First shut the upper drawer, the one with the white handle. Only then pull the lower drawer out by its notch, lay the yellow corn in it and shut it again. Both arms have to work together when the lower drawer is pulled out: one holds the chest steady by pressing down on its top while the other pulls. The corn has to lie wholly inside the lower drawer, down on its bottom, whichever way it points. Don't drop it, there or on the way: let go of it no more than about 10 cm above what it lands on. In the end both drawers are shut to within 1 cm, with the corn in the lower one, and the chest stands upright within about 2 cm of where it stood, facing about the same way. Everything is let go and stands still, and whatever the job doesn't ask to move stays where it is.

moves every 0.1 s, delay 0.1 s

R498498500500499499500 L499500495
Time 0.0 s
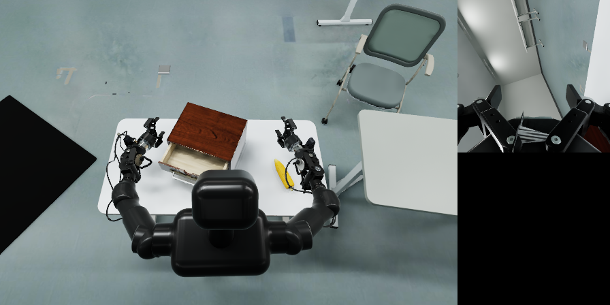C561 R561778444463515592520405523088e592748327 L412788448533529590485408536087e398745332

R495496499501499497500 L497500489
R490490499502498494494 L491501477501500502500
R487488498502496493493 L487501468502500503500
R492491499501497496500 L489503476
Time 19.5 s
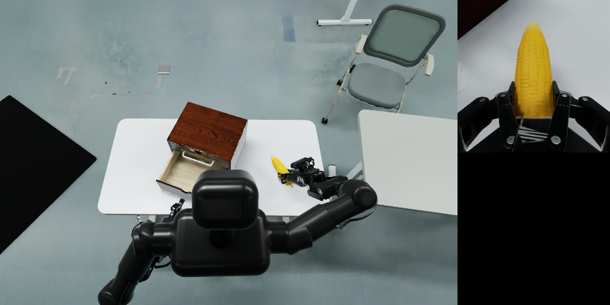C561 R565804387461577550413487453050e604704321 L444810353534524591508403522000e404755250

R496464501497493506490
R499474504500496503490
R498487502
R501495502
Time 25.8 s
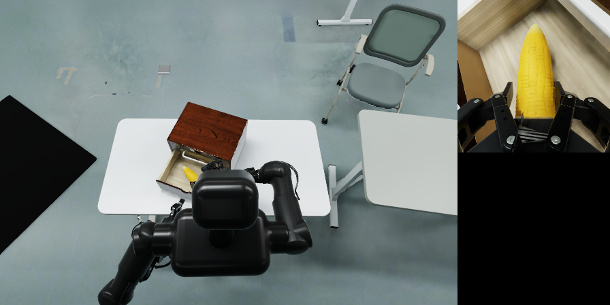C561 R455816379437571530430464438060e545732353 L444810353534524591508403522000e404755250

hold
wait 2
R500495498
R499490498
R498478497
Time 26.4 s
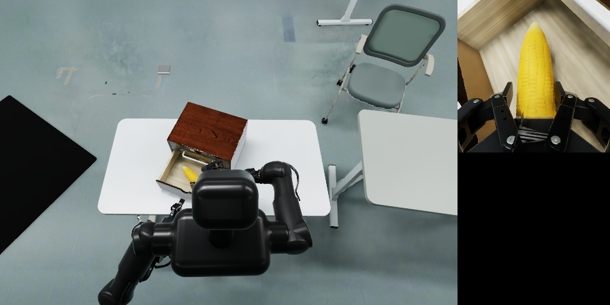C561 R455815378437572530430464438060e546732353 L444810353534524591508403522000e404755250

R498470496
R497463495e511484503
R497461494e511483503
R497461494
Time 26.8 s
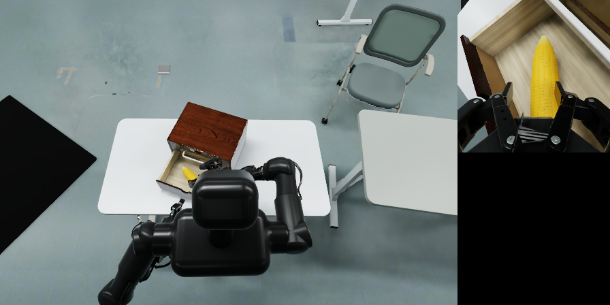C561 R454802376437572530430464439060e549726355 L444810353534524591508403522000e404755250

R498462494
R498471496
R498480497
R500491498e498486500
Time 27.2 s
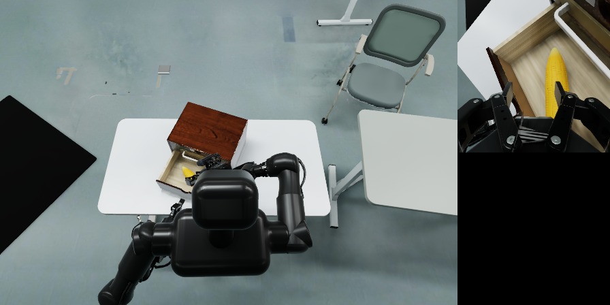C561 R453789374437571530430464439060e551718355 L444810353534524591508403522000e404755250

R500497499e498490500
hold
hold
hold
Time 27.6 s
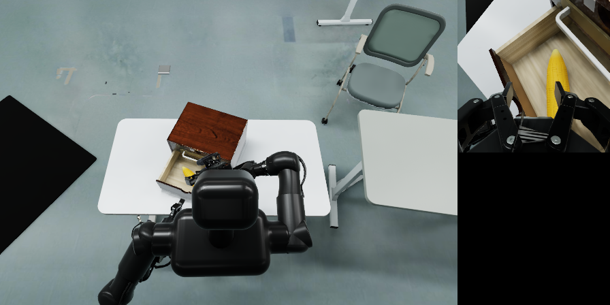C561 R454788374437571530430464438060e551715355 L444810353534524591508403522000e404755250

R507495499 L500500501
R514490498 L500501502
R523483499500500500508 L502501506
R528479498500500500508e525473495 L503500510
R530478499500500500505e526469492 L504499511
